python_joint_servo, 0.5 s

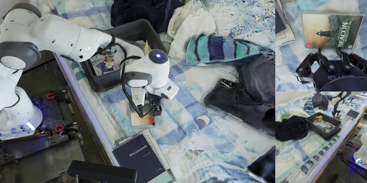R joints -34 17 10 -114 -9 133 -5, 546 -269 50, -4 -9 -100, 26 96 -10, 60. Camera 252 -745 1173, 20 45 -87, 92 -40 0
arm.servo_j([-0.593, 0.292, 0.170, -1.990, -0.151, 2.317, -0.084])
arm.gripper.move(0.060)

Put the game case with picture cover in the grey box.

arm.servo_j([-0.621, 0.081, 0.186, -2.312, -0.096, 2.465, -0.393])
